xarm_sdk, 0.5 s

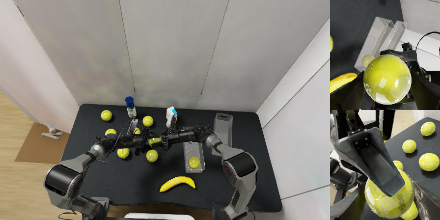R 298 41 195, -3 92 -39, 87 -17 -46, 64. L 296 45 196, 28 -82 -50, 49 -32 81, 64. Camera -91 0 1060, 55 0 -83, 4 -100 2
right.set_servo_cartesian([298.1, 40.7, 195.1, -130.4, -52.6, 36.2])
right.set_gripper_position(545)
left.set_servo_cartesian([296.4, 45.2, 195.7, 121.5, 18.1, 29.9])
left.set_gripper_position(542)

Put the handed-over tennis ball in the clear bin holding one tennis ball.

right.set_servo_cartesian([298.5, 40.6, 194.8, -130.4, -52.6, 36.1])
right.set_gripper_position(414)
left.set_servo_cartesian([296.4, 45.2, 195.7, 121.5, 18.1, 29.8])
left.set_gripper_position(785)
